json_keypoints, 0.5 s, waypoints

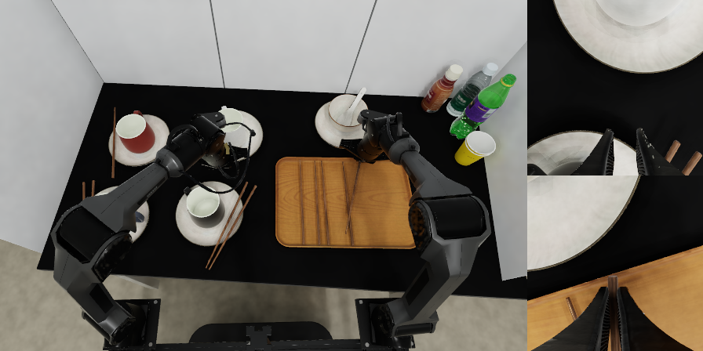R 417 -286 44, 24 -5 -97, -29 -96 -2, 5. L 368 94 99, 22 -4 -97, 9 -99 6, 16. Camera -25 -16 832, 44 0 -90, 0 -100 0
{"right": {"points": [388.4, -279.7, 160.4, 421.1, -274.2, 44.4, 413.8, -298.3, 43.9]}, "left": {"points": [340.6, 98.6, 216.0, 369.1, 76.0, 100.3, 365.9, 111.7, 98.1]}}

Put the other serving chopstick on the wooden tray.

{"right": {"points": [374.7, -264.5, 148.3, 404.5, -255.3, 32.0, 404.3, -275.3, 32.1]}, "left": {"points": [354.6, 176.6, 217.7, 378.2, 158.2, 100.1, 374.4, 194.1, 99.3]}}
